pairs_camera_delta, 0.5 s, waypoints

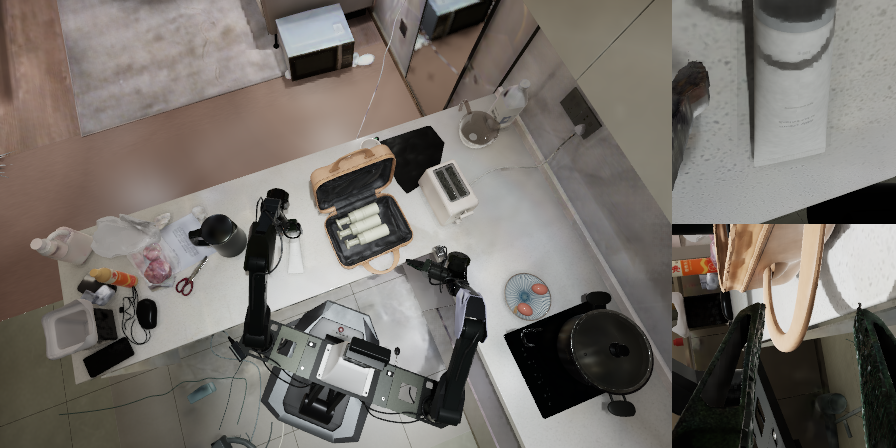R 284 152 1366, -87 -28 40, 27 39 88, 32. L -182 36 1384, 20 37 91, 98 -8 -18, 87. Camera 1426, 0 -28 -96

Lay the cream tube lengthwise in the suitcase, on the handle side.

R: rotation rx=+0.1 ry=+0.0 rz=+0.0 grip=-1 | L: position x=+8 y=+16 z=+49 rotation rx=-0.3 ry=-0.1 rz=-0.9 grip=-20
